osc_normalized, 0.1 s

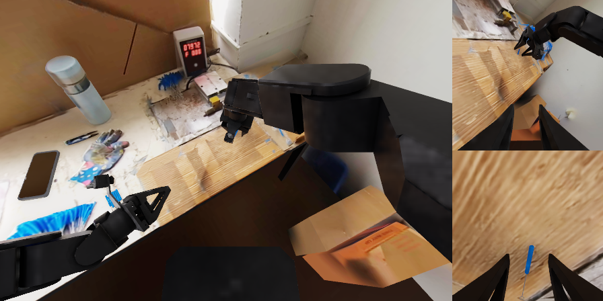R 634 -12 12, 0 1 -100, 30 95 1, 44. L 370 172 143, 74 -60 -31, -20 -63 75, 29. Base. Camera 217 25 600, 50 0 -87, 0 -100 0

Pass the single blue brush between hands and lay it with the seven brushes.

[0.006, -0.022, -0.001, -0.011, 0.006, -0.013, 1.00, 0.000, 0.000, 0.000, 0.000, 0.000, 0.000, 0.39, 0.000, 0.000, 0.000]
